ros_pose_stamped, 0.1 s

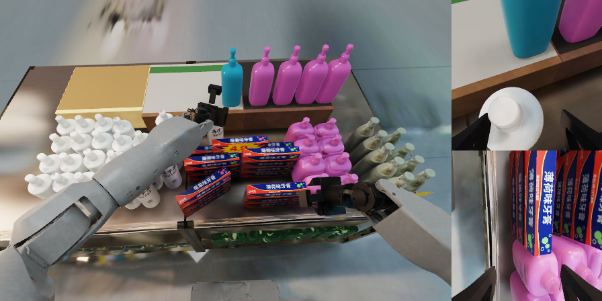R 395 -218 272, 33 26 -91, 93 5 36, 59. L 743 79 271, 73 -24 -64, -31 -95 0, 63. Base. Head 0 58. Camera 161 61 937, 52 -2 -85, -2 -100 1
right_pose: {position: {x: 0.3954, y: -0.2184, z: 0.2721}, orientation: {x: 0.655, y: 0.724, z: 0.214, w: 0.036}}
right_gripper: {position: 0.0592}
left_pose: {position: {x: 0.7434, y: 0.0789, z: 0.2712}, orientation: {x: 0.893, y: -0.142, z: 0.421, w: 0.068}}
left_gripper: {position: 0.0634}
base: {forward: 0.0000, left: 0.0000, turn_left: 0.000}
head: {pan: 0.000, tilt: 1.016}

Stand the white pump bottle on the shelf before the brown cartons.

right_pose: {position: {x: 0.3954, y: -0.2183, z: 0.2721}, orientation: {x: 0.654, y: 0.724, z: 0.215, w: 0.036}}
right_gripper: {position: 0.0602}
left_pose: {position: {x: 0.7150, y: 0.0878, z: 0.2987}, orientation: {x: 0.894, y: -0.141, z: 0.420, w: 0.068}}
left_gripper: {position: 0.0639}
head: {pan: 0.000, tilt: 1.018}
